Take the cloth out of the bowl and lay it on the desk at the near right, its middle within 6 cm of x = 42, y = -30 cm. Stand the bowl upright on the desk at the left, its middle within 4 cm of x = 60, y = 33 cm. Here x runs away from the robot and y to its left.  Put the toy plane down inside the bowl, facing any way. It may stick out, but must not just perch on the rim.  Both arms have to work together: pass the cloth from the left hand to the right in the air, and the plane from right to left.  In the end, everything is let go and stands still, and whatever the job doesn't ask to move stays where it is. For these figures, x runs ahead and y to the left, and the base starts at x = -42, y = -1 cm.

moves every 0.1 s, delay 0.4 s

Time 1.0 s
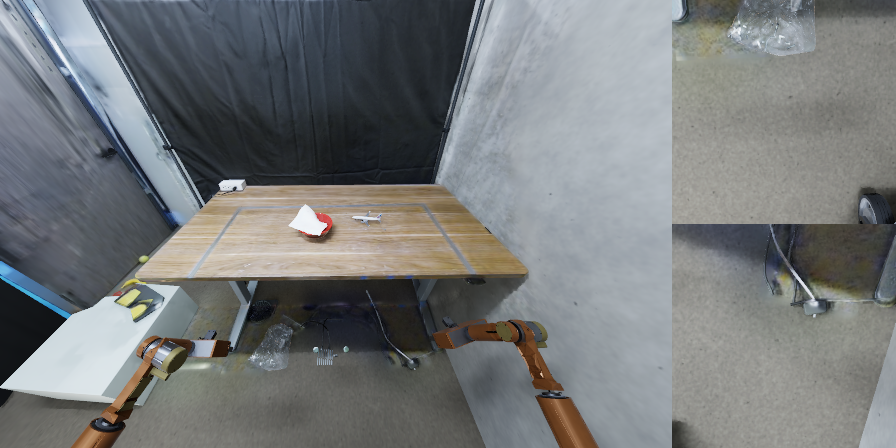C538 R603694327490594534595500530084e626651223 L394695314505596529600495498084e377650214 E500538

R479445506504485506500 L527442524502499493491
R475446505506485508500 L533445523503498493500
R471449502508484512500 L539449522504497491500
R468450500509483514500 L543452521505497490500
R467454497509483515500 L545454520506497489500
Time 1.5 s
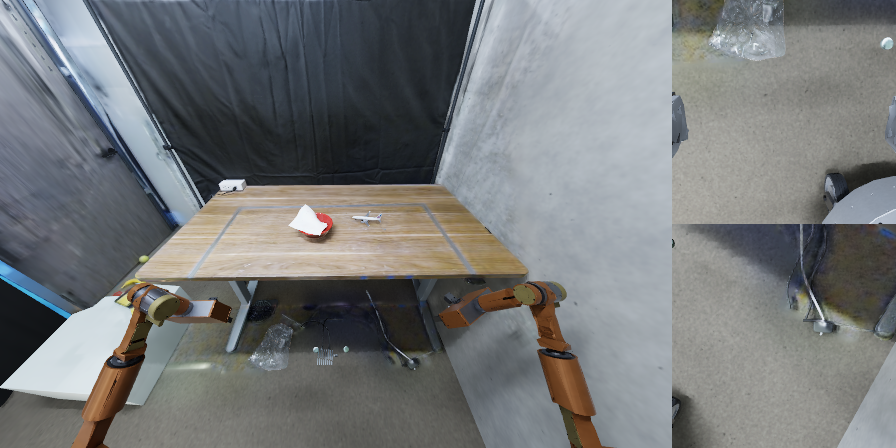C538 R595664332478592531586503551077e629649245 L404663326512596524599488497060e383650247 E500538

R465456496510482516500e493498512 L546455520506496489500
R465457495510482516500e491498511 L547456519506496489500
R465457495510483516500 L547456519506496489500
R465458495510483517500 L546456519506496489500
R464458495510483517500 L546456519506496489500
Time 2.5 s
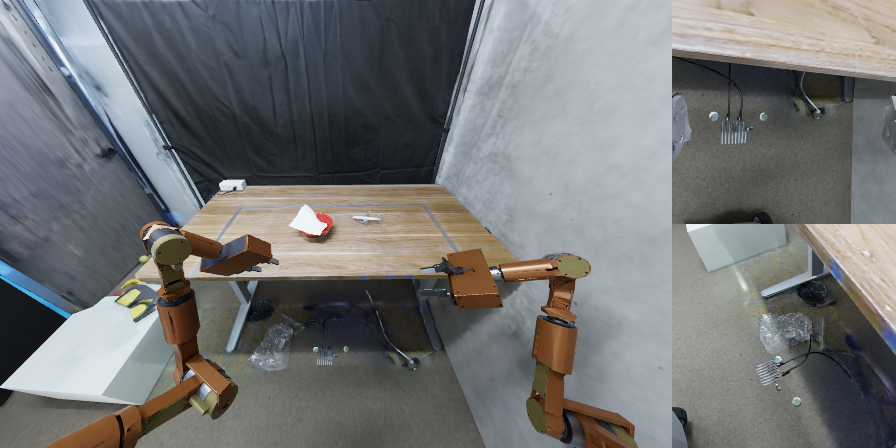C538 R561614329417551524533509594076e618646264 L452616345542580542588452504059e421635282 E500538

R487486498503494506500 L517482508503498496500e488494513
R493494499501497503500 L504493505
R497500499e502500501 L499498502
R499502499e504500500 L497499502
R499502500 L496499502
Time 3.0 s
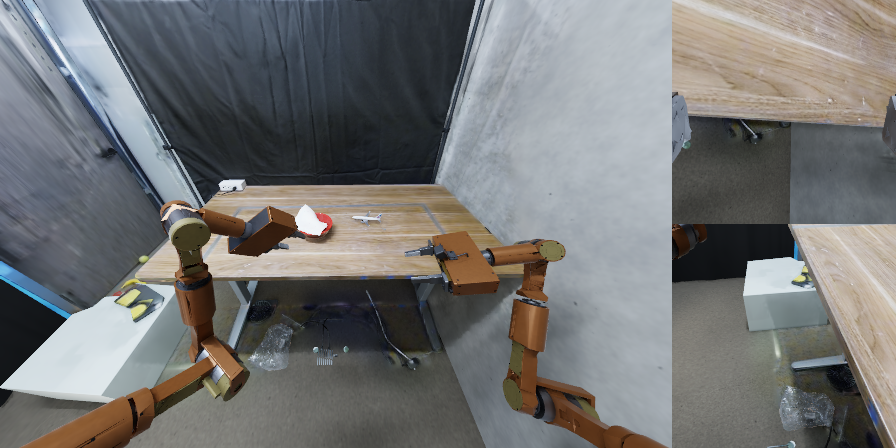C538 R548597328405529509509500600076e610643271 L471599352551570550579439504059e428627289 E500538

R499502500 L496500501
R499503499 L498500501
R500502499
hold
B505501500
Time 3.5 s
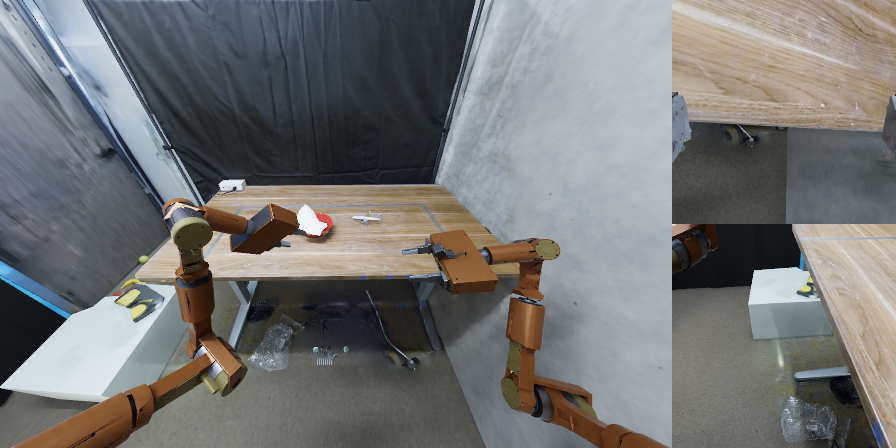C538 R547596327404527507507499600076e610643272 L472597353552569551579438503059e426627291 E500538

B510502501
B515503502
B518504503
B519505503
B518505504
B518505504
B518505504
B519505504
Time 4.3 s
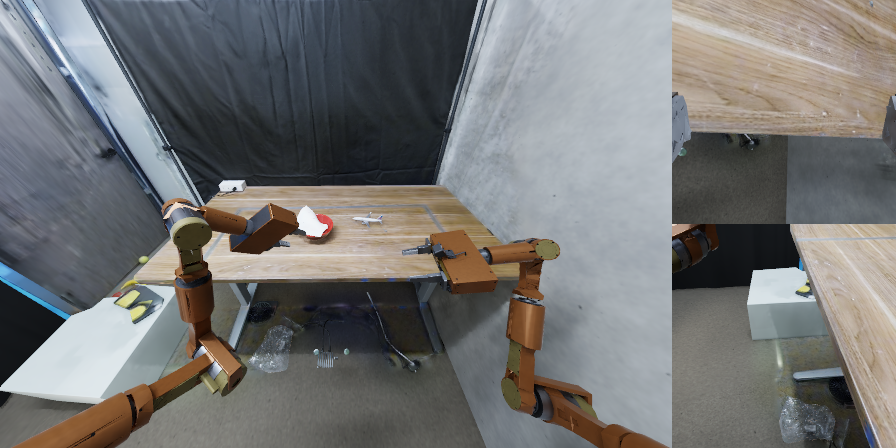C539 R544598324404527508509499600076e606645268 L469599351552569550579439503059e422628289 E500538

B519505504
B519505504
B519505504
B518505504
B518505504
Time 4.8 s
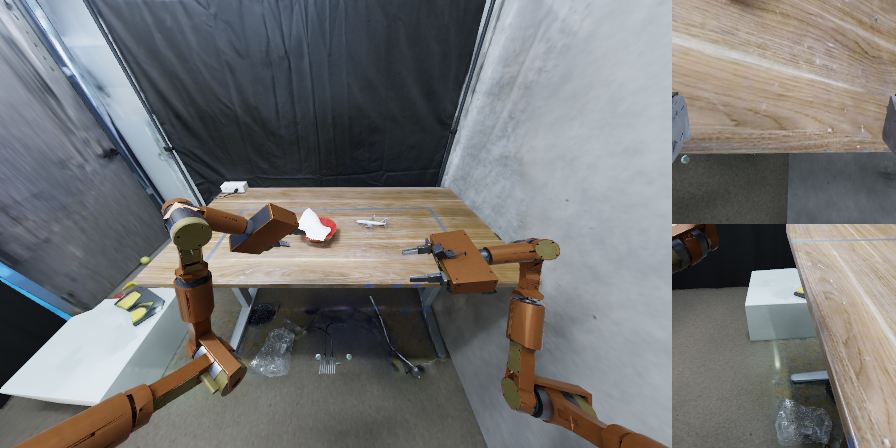C538 R539596331404527508508499600076e601643275 L464597358552569550579439503059e418627295 E500538

B518505504
B519505504
B519505504
B519505504
B519504504
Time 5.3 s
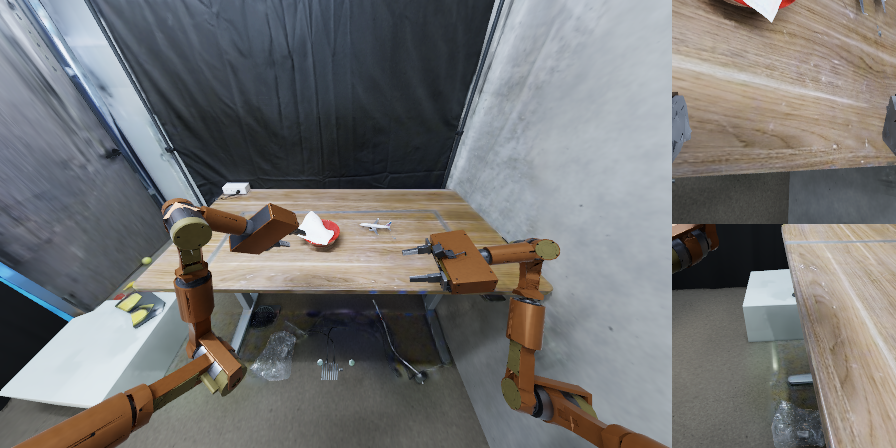C539 R545599326404527507507499600076e608646270 L470600352552569551579438504059e424630289 E500538

B519504504
B519504504
B518505503
B518505504
B518505504
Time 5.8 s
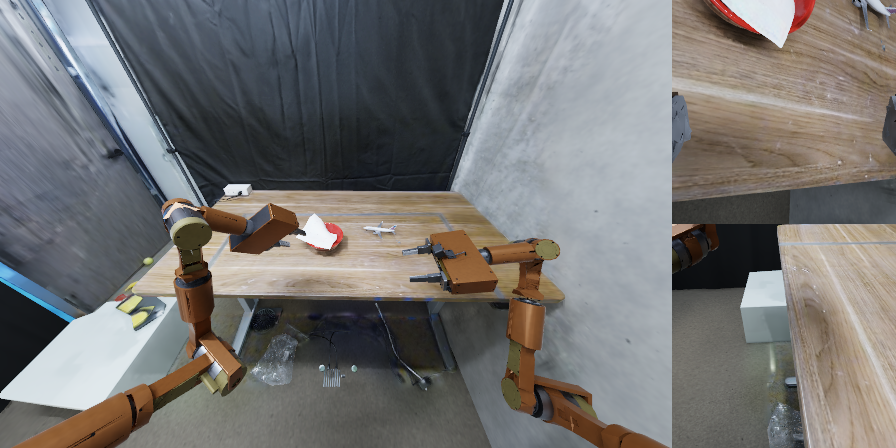C538 R546597329404527508508499600076e609644273 L471598355552569551579438503059e425627293 E500538

B519505504
B519505503
B519505504
B519505504
B519505504
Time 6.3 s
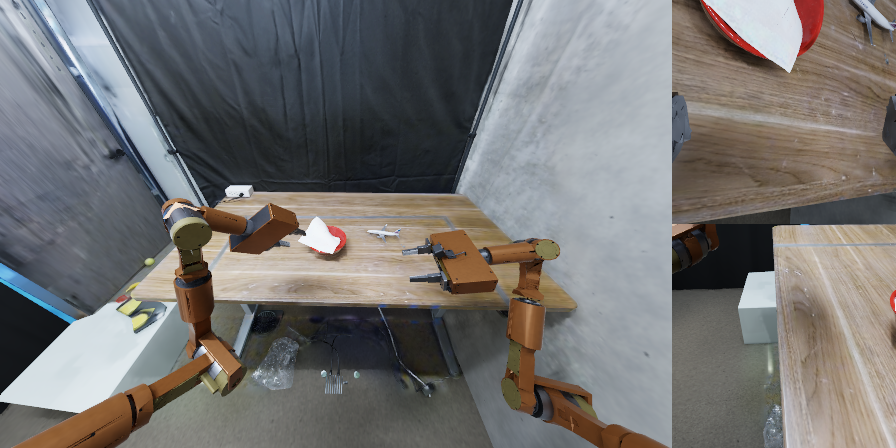C539 R544596328404527508508499600076e606643272 L469597354552569550579438503059e422626292 E500538

B519505504
B518505504
B518505504
B518505504
B519505504
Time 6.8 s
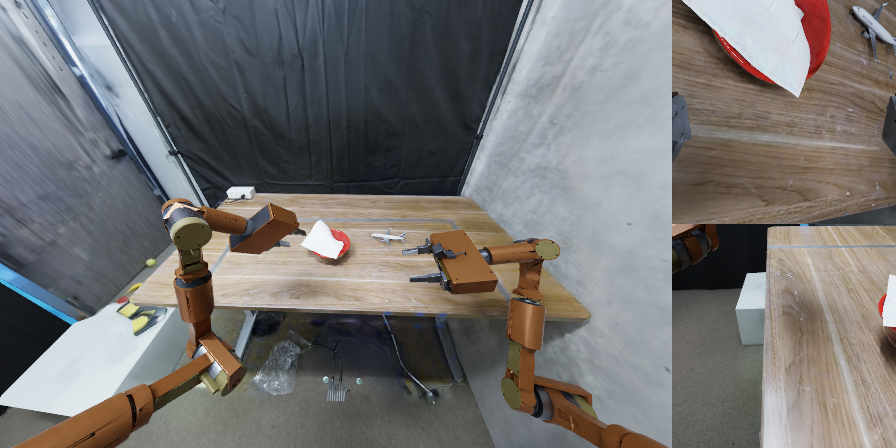C538 R544596330404527507507499600076e607643274 L469598355551569551579438504059e423627292 E500538

B519505504
B519505504
B519505503
B519504503
B519504504
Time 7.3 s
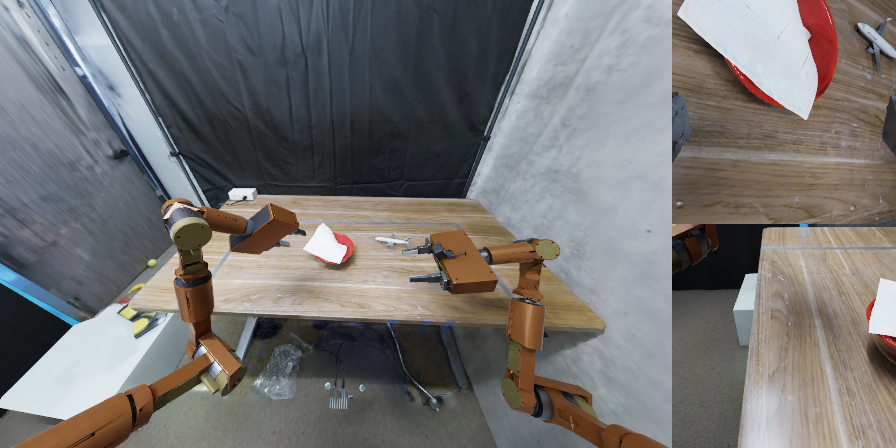C538 R545595329404527507507499600076e607642274 L470596355552569551579438504059e424626293 E500538

B518504504
B518505504
B518505504
B519505504
B519505504
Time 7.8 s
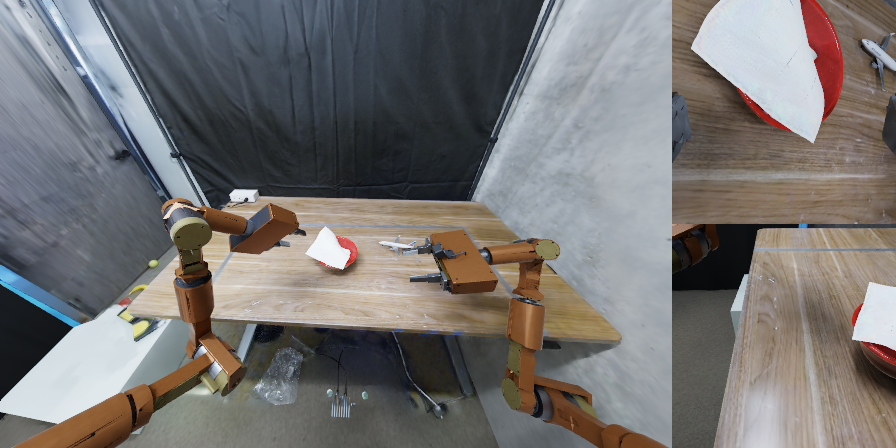C538 R542595332404527506506499600076e605642276 L467597357551569551579438504059e421626293 E500538

B514504503
B509503502
hold
hold
hold
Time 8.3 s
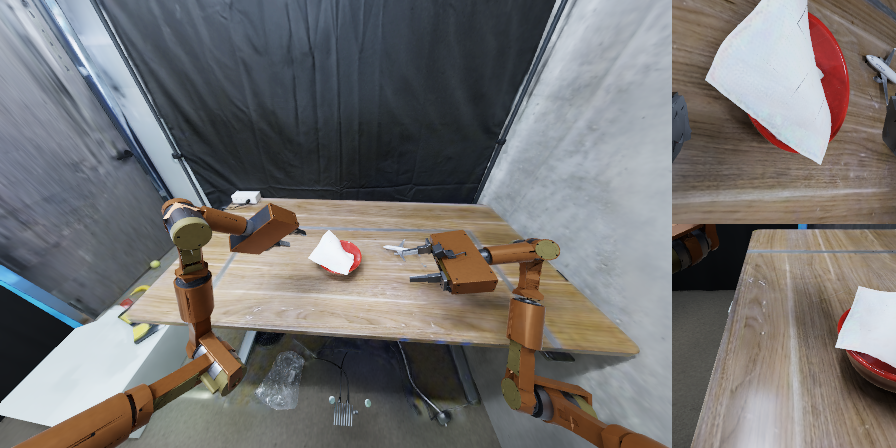C539 R543597329404527507507499600076e606644273 L468598354551569551579438504059e422627291 E500538

hold
L500504501499502497491
L500508502497503493491
L499514504495505489500e479513493
L499518505493507486500e472516491
L497523508491508483500
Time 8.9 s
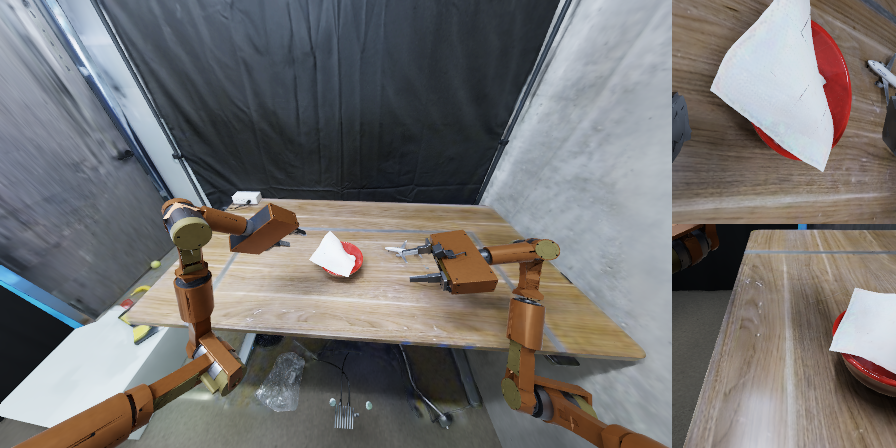C538 R544595328404527508508499600076e607642272 L470596354553569550578438503056e422626291 E500538

L498524508491510480500
L498527508490510479500e480517482
L499528508490510479500e479514485
L501533507493507485500
L505535505495504490500
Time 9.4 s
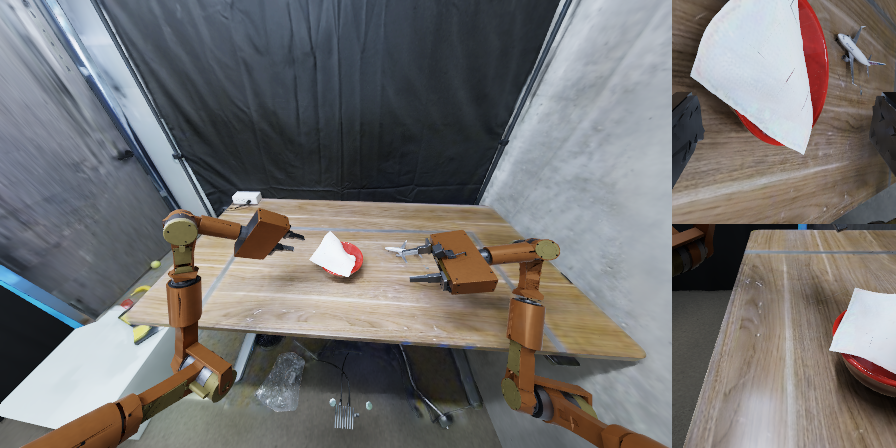C538 R544595328404527508508499600076e607642272 L470604357574557535561420502051e414633286 E500538

L506528502497502495500
L504520501e489506491
L503510500e489504496
L500504500
hold
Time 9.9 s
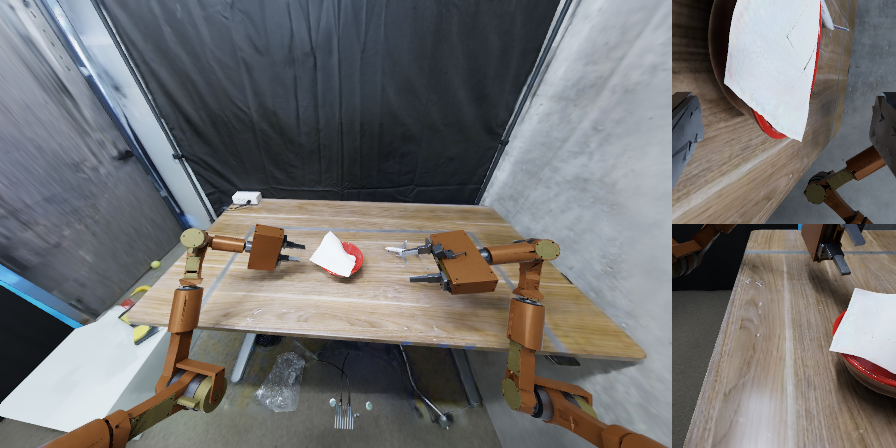C538 R544595328404527508508499600076e607642272 L471620360591538517537407507051e408639278 E500538

hold
L506502501
L512505502
L517507503
L520508504e500500500
L518507504e495500501
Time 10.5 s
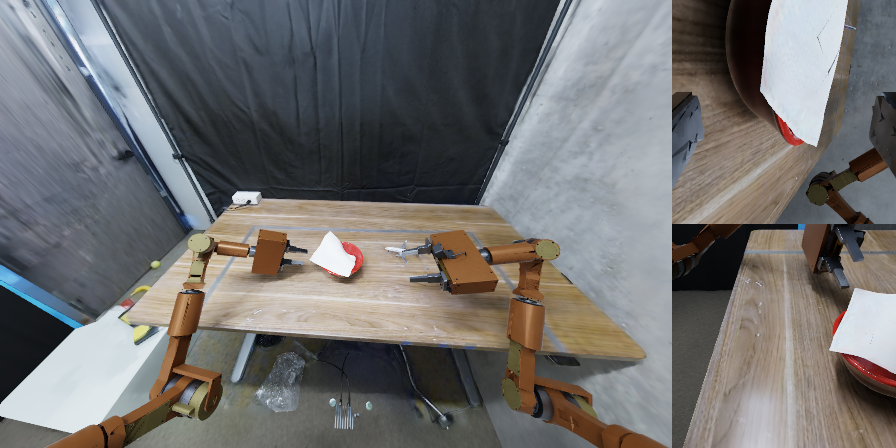C538 R544595328404527508508499600076e607642272 L472624361591537517536407508051e407640276 E500538

L513507503
L507503501500500500460
L502501500500500500460
L500500500500500500469
L500500500500500500485
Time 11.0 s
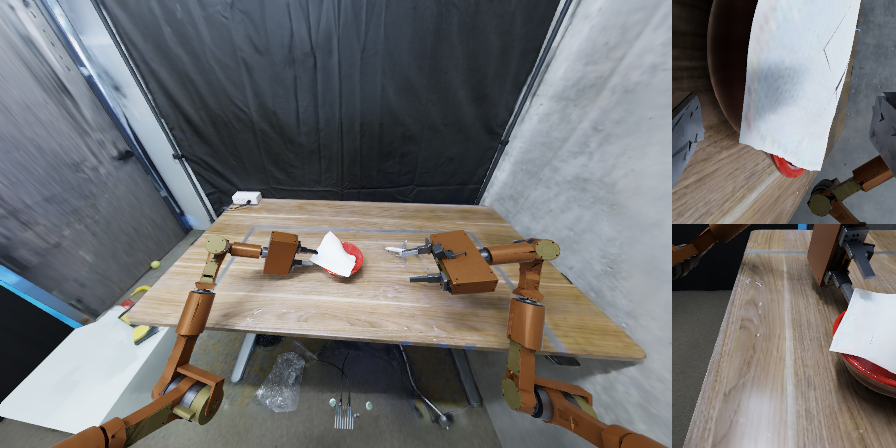C538 R544595328404527508508499600076e607642272 L481627362591537517536407507051e408640276 E500538

L500500500500500500491
L500500500500500500491
L500500500500500500491
hold
hold
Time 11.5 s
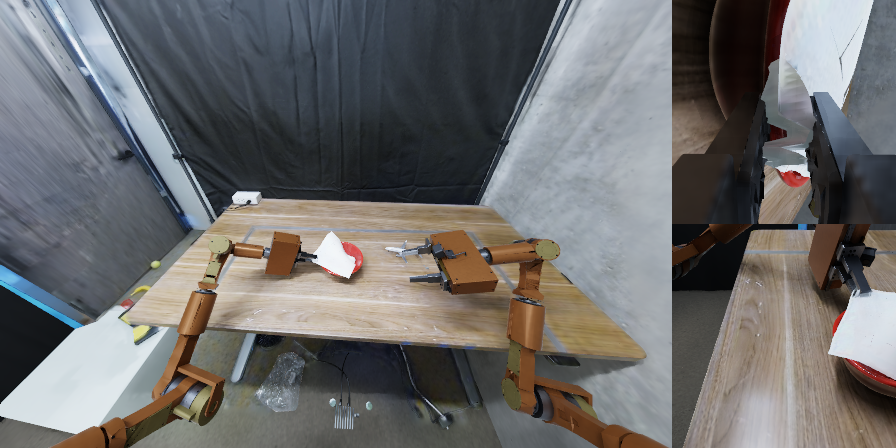C538 R544595328404527508508499600076e607642272 L482628363591537517536407508010e408640276 E500538

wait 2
L500491500
L500482500
L500466500
L500455500e493488523
L502450496506506504491e488481533
L502450490511512508491
L503463487515515510491
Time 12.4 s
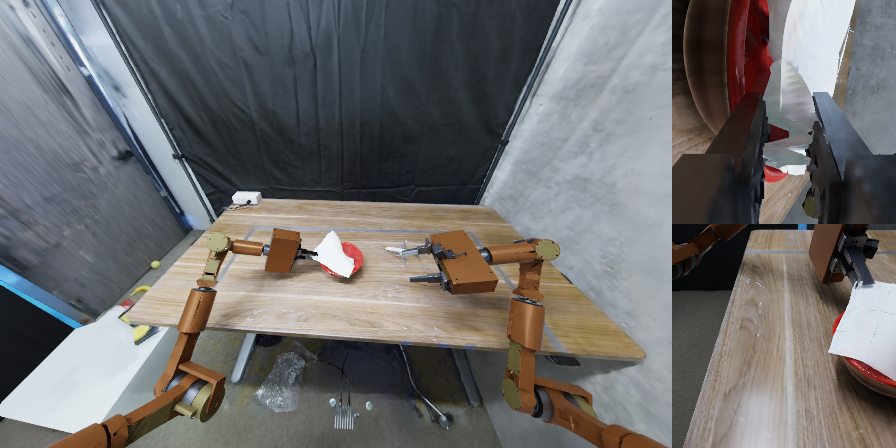C538 R544595328404527508508499600076e607642272 L482622363591537517536407508010e408638279 E500538

L504479485517518511491
L504488484516519511491
L503489485516518511491
L503490484517518511491
L504490484517518511491
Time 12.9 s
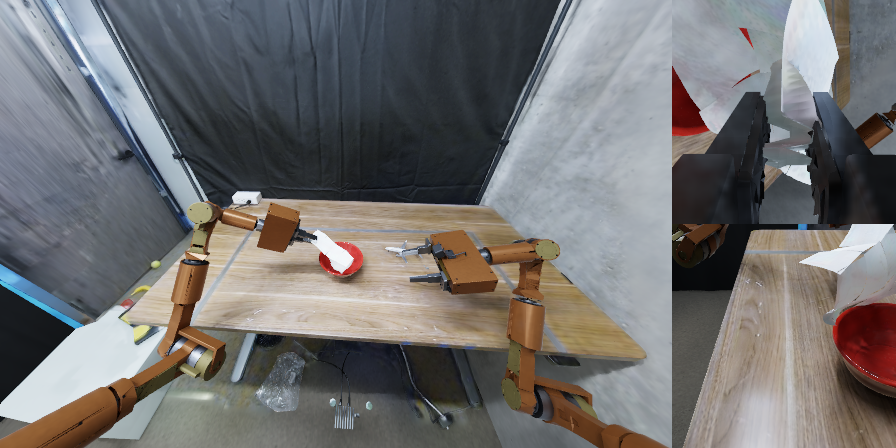C538 R544595328404527508508499600076e607642272 L483601358589545507546412484010e405628295 E500538

L504490484517518511491
L504491484517519511491
L504491484516519512491
L504490485516518512491
L504489485517518511491
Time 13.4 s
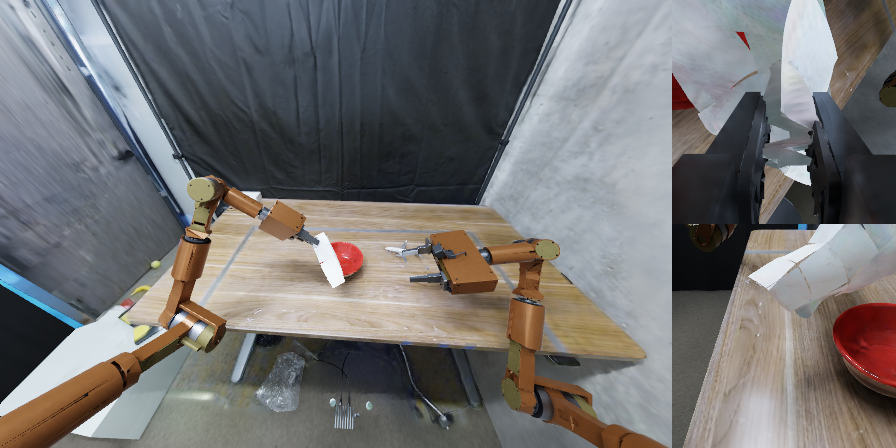C538 R544595328404527508508499600076e607642272 L485596349578562495549434443010e404616306 E500538

L504490485517519511491
L504490484517519511491
L504490485516518511491
L503491486514516510491
L503492488513514509491
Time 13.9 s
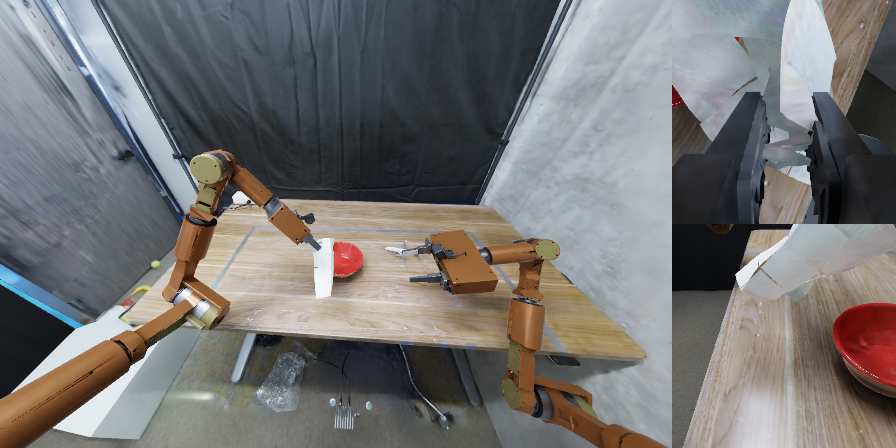C538 R544595328404527508508499600076e607642272 L487591341561579493534466412009e407603315 E500538

L502495492510510506491
L501496495506506504491
L501498497503503502491
hold
hold
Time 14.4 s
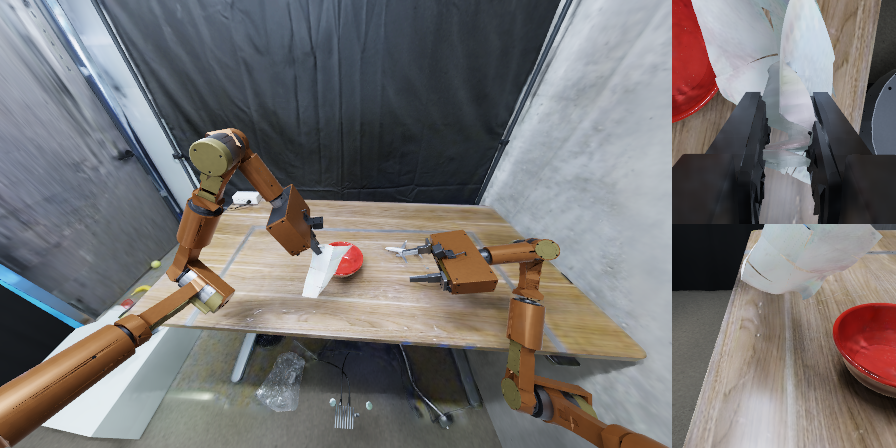C538 R544595328404527508508499600076e607642272 L489587333544590500509495401009e412592320 E500538

hold
hold
hold
hold
hold
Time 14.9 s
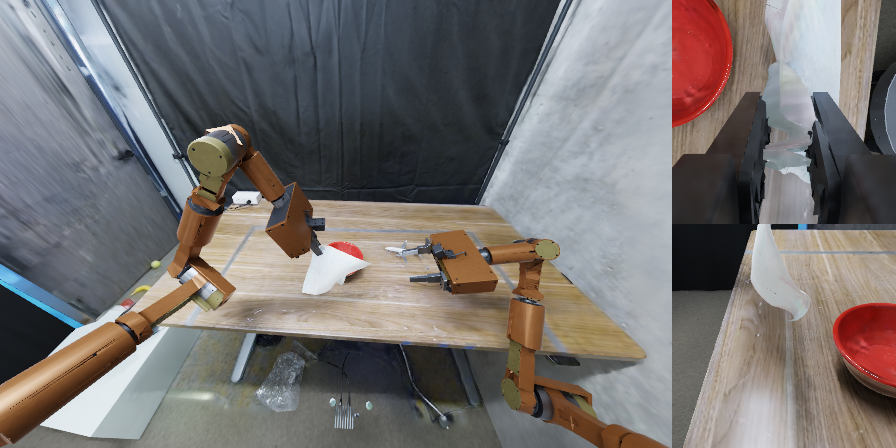C538 R544595328404527508508499600076e607642272 L489586332542591502505499400009e413590321 E500538

hold
hold
hold
R491498502500498500500
R482496503500496500500
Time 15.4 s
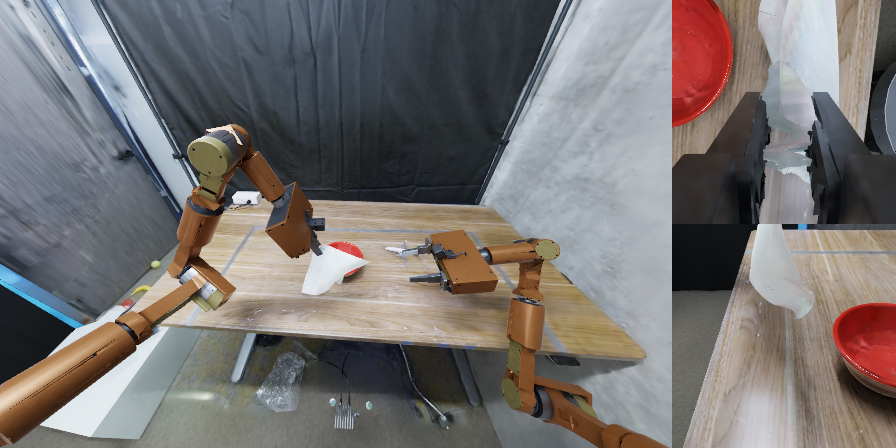C538 R544595328404527508508499600076e607642272 L489586332542591502505500400009e413590321 E500538

R468493504501494500500
R458491506501493501500
R453493505500493501500e480492515
R453497503500494501500e481493511
R458502501500497500500
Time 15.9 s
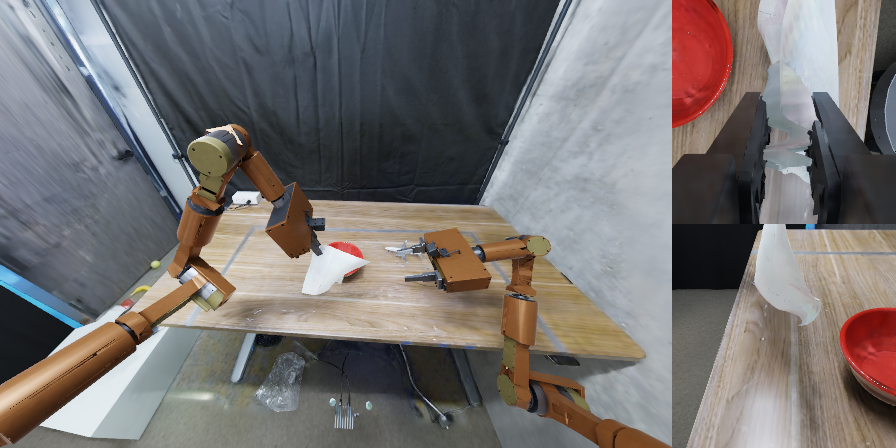C538 R539594328404527504504500600076e604641274 L489586332542591502505500400009e413590321 E500538

R463506499
R472507498
R479506498
R489503499500499501460
R497500499500499501460
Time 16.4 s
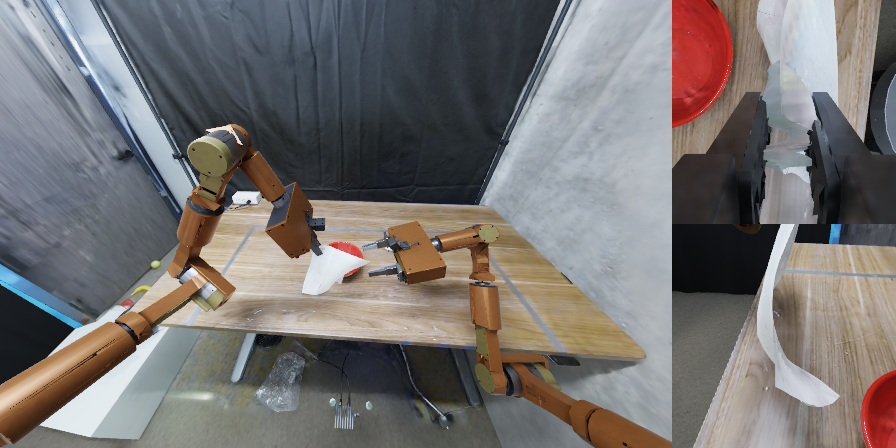C538 R517593330404526495495500600076e593638280 L489586332542591502505500400009e413590321 E500538

R500500500500500500460
R500500500500500500460
R500500500500500500474
R500500500500500500491
R500501500500500500491
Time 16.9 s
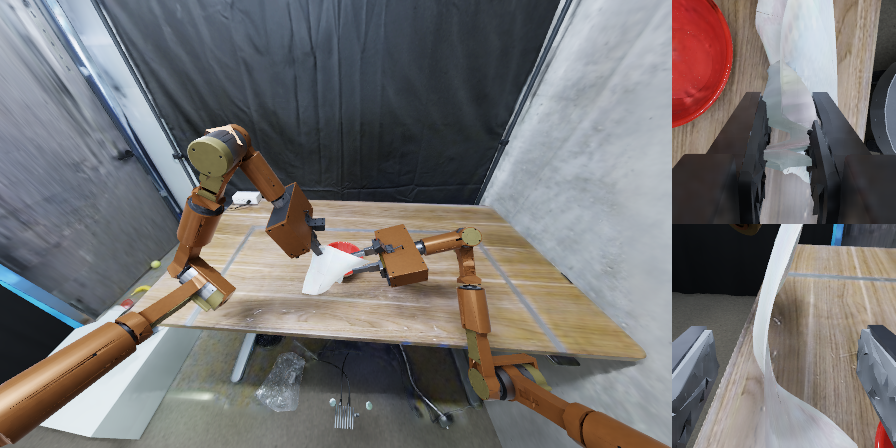C538 R510595330404526495495500600034e589638278 L489586332542591502505500400009e413590321 E500538

R500501500500500500491
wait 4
L500500500500500500537
L500500500500500500537
L499501500500500500522
hold
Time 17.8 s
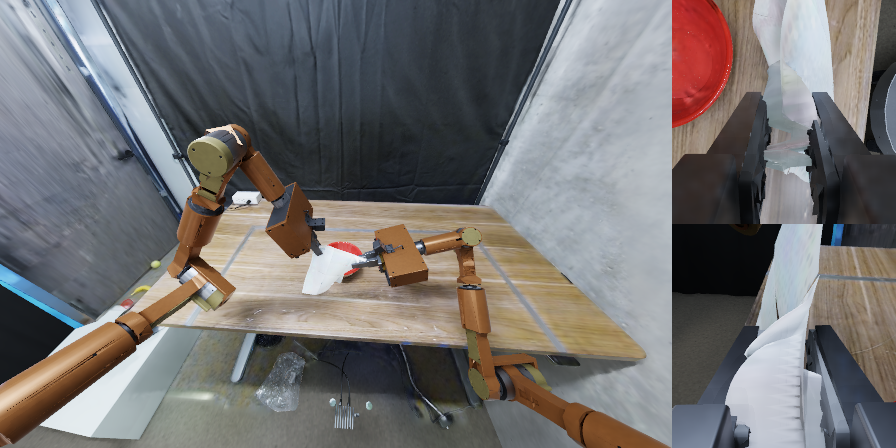C538 R510595330404526495495500600010e589638278 L489586332542591502505500400009e413590321 E500538

hold
hold
L497498501
L494495501
R508501501496503500491 L490493500
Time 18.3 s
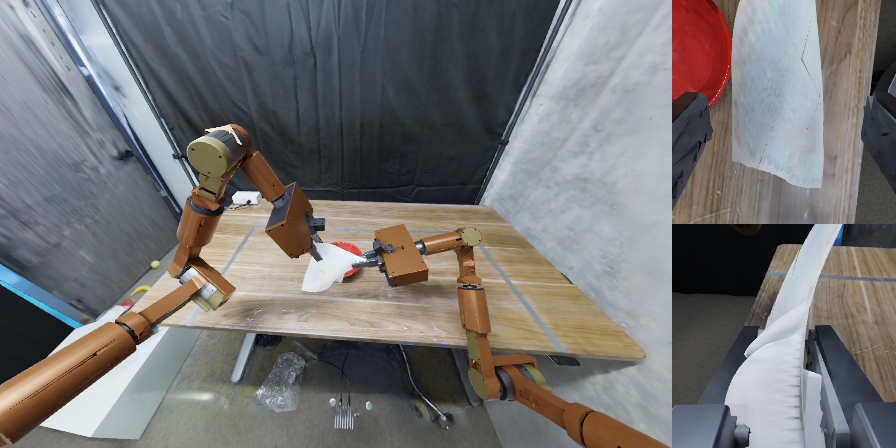C538 R510595330404526495495500600010e589638278 L489586332542591502505500400045e413590321 E500538

R517503501492506500491 L486491500
R530505502487510500491 L482491502
R540507503482513500491 L479491504502500500500
R548509503478515501491 L491507507507501501500
R553510503477516501491 L504524509510502502500
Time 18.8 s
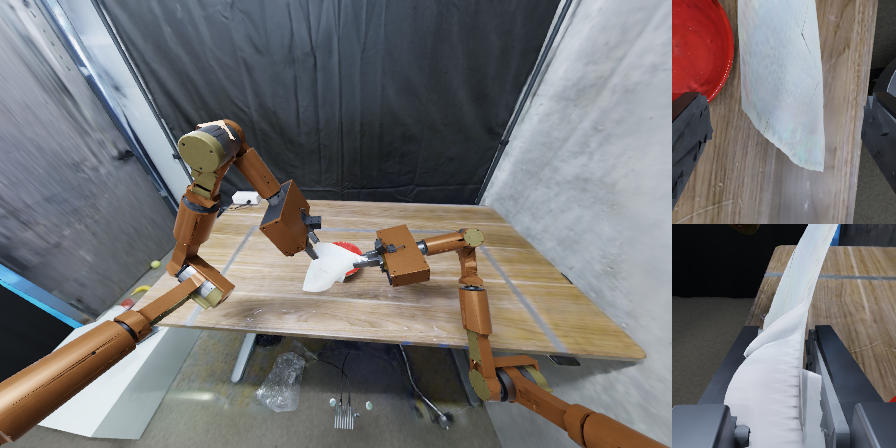C538 R512595330403526497498503600010e590639277 L486584332542591502504500400045e412590321 E500538

R554511504476517500491e533508482 L511532508510502502500
R554511504476517500491e535506484 L513532508509502502500
R555510503476517500491 L513533508509502502500
R555510503476517501491 L513533508510502502500
R555510503477517501491 L513532508510502501500
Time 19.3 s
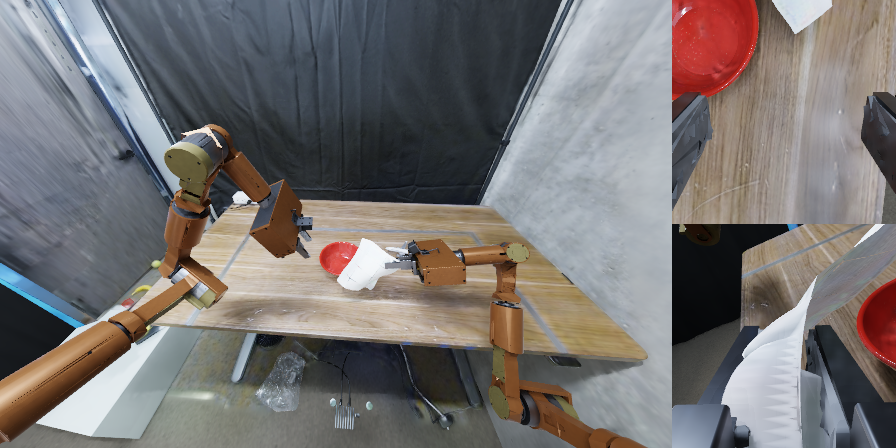C538 R535598332404526512522540589010e600643269 L482588335540591511503511401045e407592321 E500538

R555511503476517500491 L513532508509502501500
R554512503476517500491 L512532508509502502500
R554514502476517500491 L512530508509502502500
R551521500477517499491e533497486 L511526506507502502500
R549526499478517498491e532498482 L510524505506502501500e500515489
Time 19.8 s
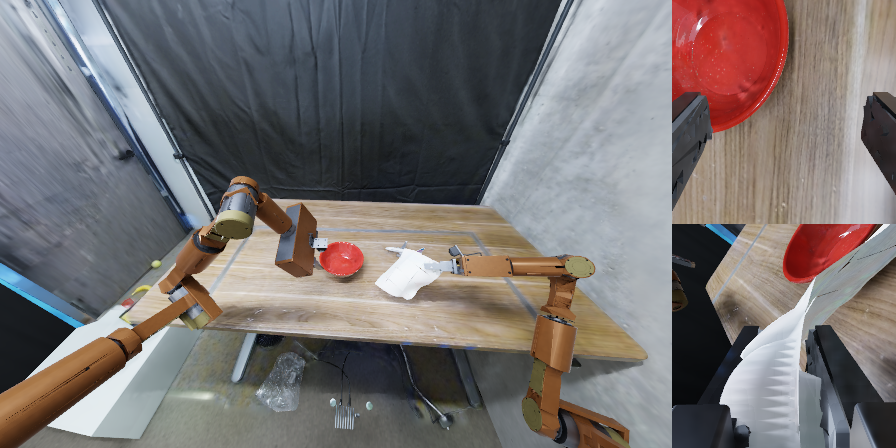C538 R564603334410534529544574551010e615645262 L489604340539589526498529404045e405601316 E500538

R540534495481514498491 L508519505506501501500e500514490
R532538493483512498491 L506517503505501501500
R525541491485511497491 L505512502503501501500
R520542490488510497491 L503509502502501500500
R514534492491507498491 L501504501
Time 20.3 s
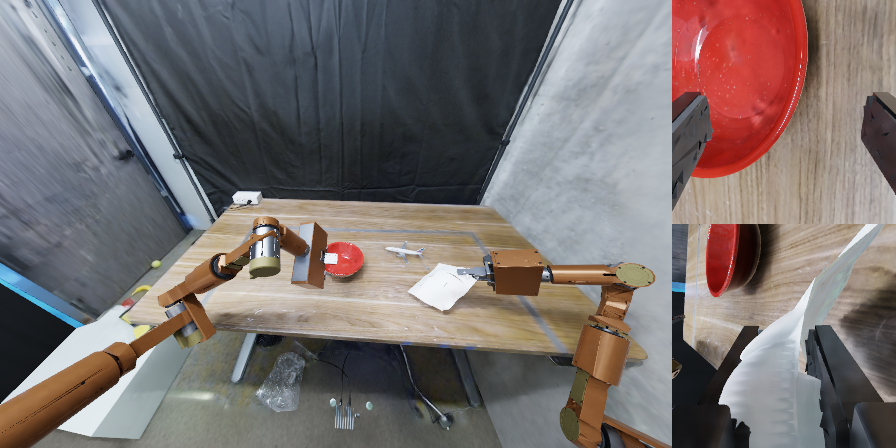C538 R590613334421548538553585502010e630643256 L495618344537585537494542410045e403609311 E500538

R510525494493505498491 L500502500
R505512497497502499491
R501503498
hold
hold
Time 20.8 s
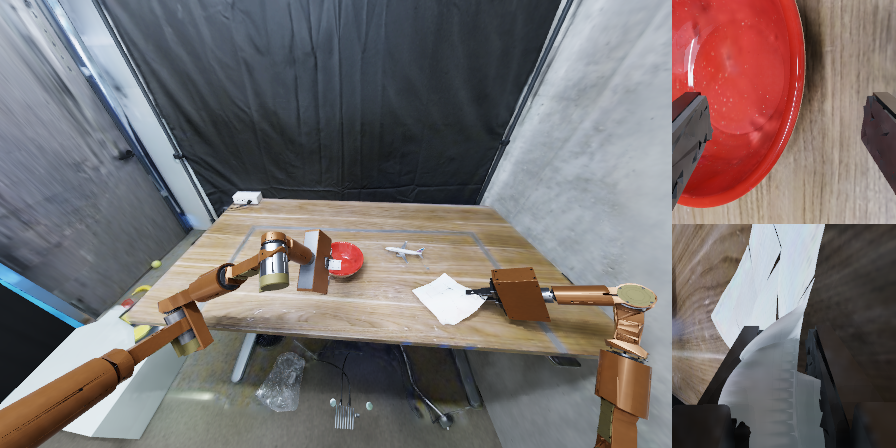C538 R601633330430560538555580474010e633645243 L497622345538583541493546412045e402611309 E500538

hold
R500500500500500500526 L504507503
R500500500500500500526 L508515506
R500500500500500500514 L510520507
L511522508
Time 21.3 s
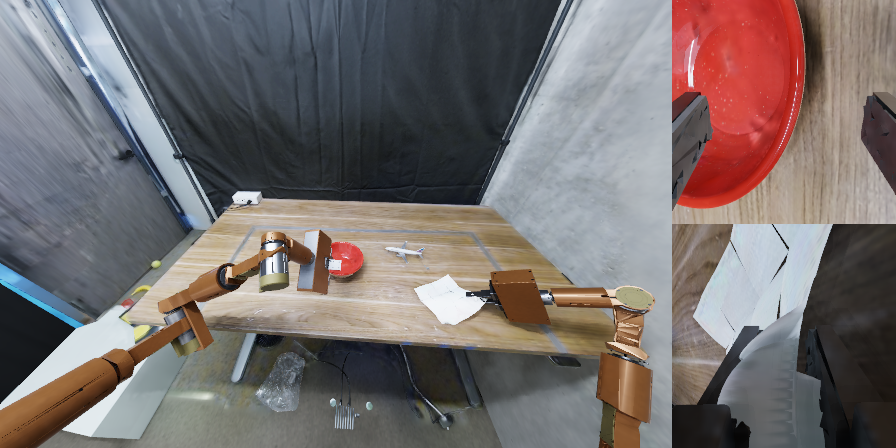C538 R602635329431562538555579472010e633645242 L497622345538583541493546412045e402612309 E500538

R509497496 L509520508
R518495491 L508517506
R529492485 L505509503
R537489481 L502502501
R528480490508493495500
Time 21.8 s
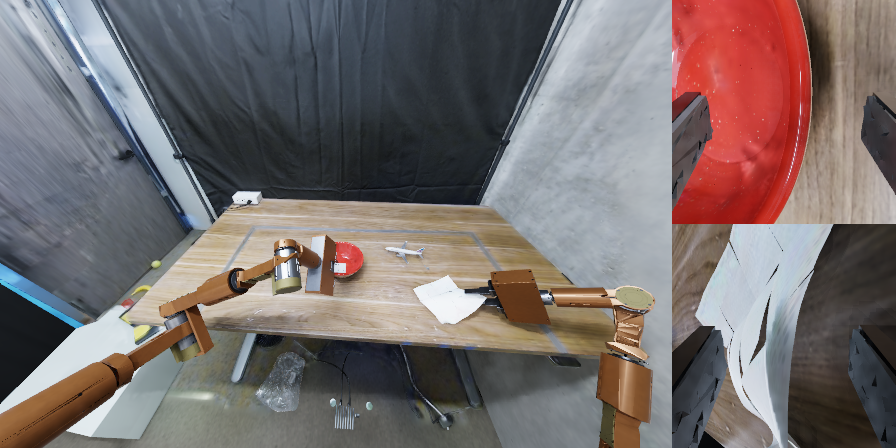C538 R602634329431561538554579472036e634645241 L501631349538583541493547412045e403614307 E500538

R516473500516486491500
R507473507517485491500
R502476509515487492500
R500483507511490494500
R500489505508493496500e511493507
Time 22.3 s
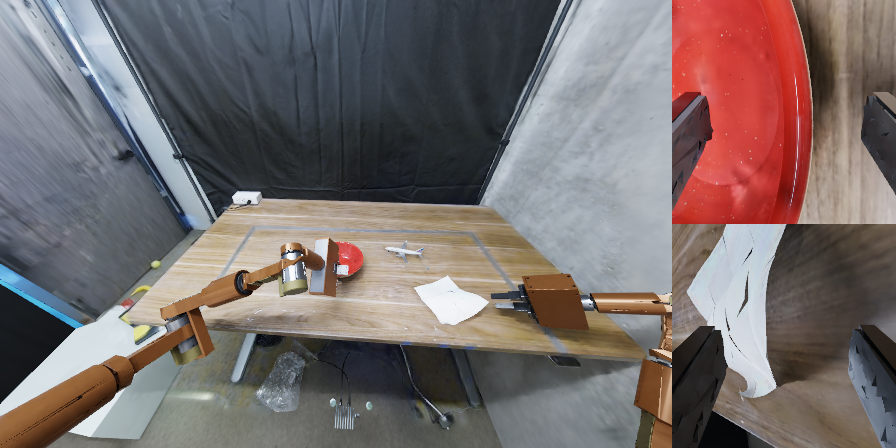C538 R616628323431561538560578482036e644642240 L503634350537583541493546412045e403615306 E500538

R500494503504497498500e508496502
hold
hold
hold
hold
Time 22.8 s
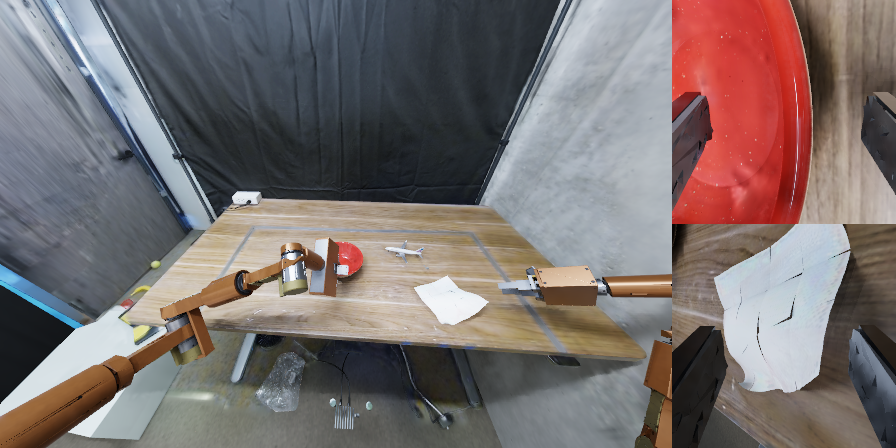C538 R617618326431561538569572511036e651637246 L503634350537583541493546412045e403615306 E500538

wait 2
R497499503501498499500 L500501499500499501460
R495497506503497498500 L500500500500499501460
R492494511506495497500 L500500500500500500474
R489493515507493497500 L499500500500500500493
R486491520509491496500 L500500499500500500493
R484489523511489495500 L500500500500500500493
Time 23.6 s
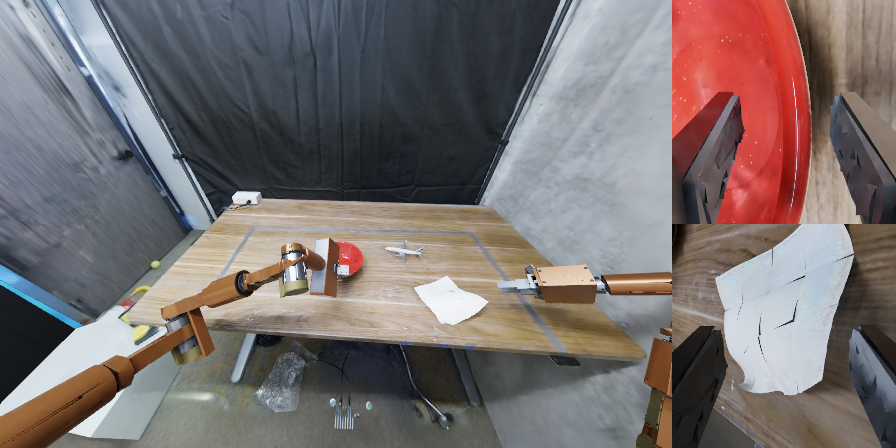C538 R616618327431562537570571513036e651636248 L503634350537583541493547412017e404615306 E500538

R482488525512488495500 L495493501
R481489527513487495500 L491485502
R481492527514487494505 L479478506
R481495527513487494505 L470473509
R481499527513487494500 L455483514
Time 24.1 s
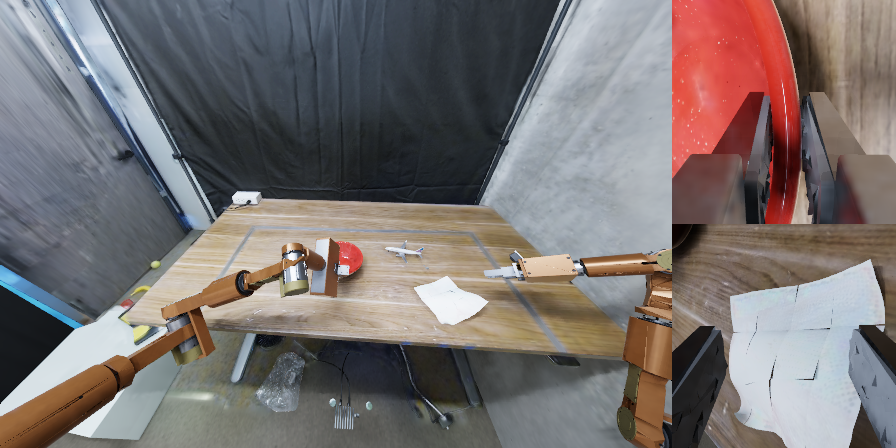C538 R609613336429561536570561536036e651634258 L503633350537583541492546412007e403614307 E500538

R481501528513488495500 L445494516
R481504527513488495500 L439500517
R481507527513487494500 L439500516
R481509527512487494500 L440500516e454505487
R481510527512487495500e497493515 L440500516e456504485
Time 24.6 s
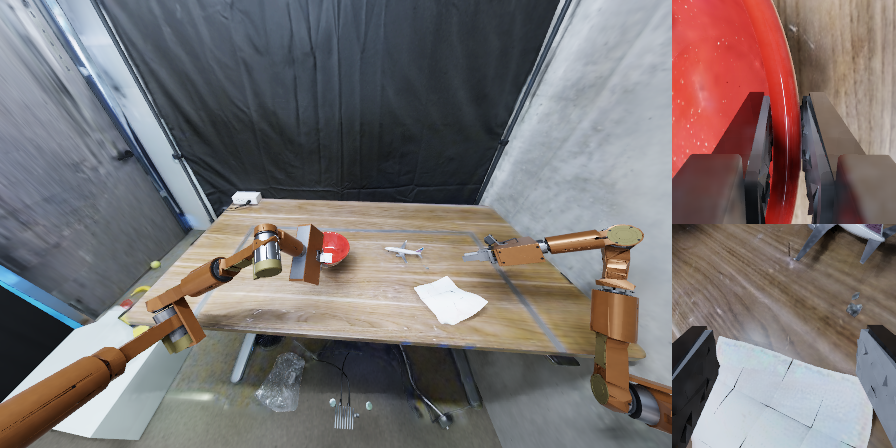C538 R599611350427560533564541565040e649630271 L488624354538583541492546412007e393611309 E500538

R481511526513487495500e497493514 L440501516
R482511526513488494500 L440501516
R482510525512489495500 L446504514
R484509523511489495500 L453507512
R487507518509491496500 L471514508
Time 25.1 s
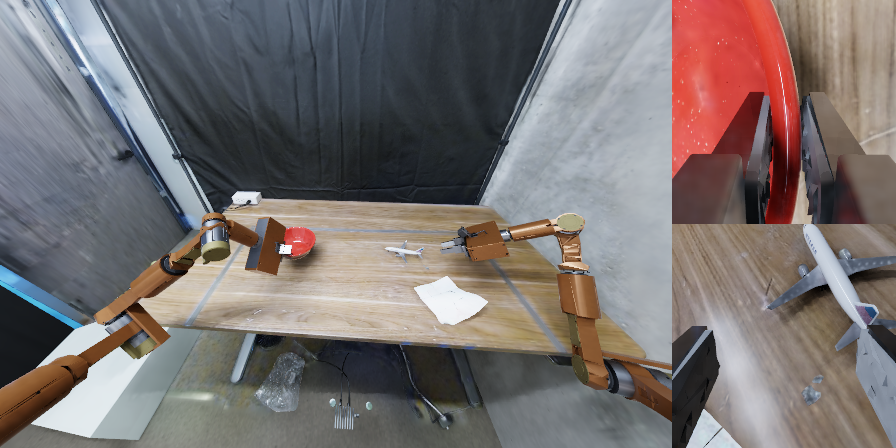C538 R589616364426560530548516586040e645627280 L456624363537584540492546412007e368613304 E500538

R489505515507493497500 L486520504
R492505511505495498500 L495521500
R494503508504496499500 L498518499
R497501504 L500510499
L500503500e504505498
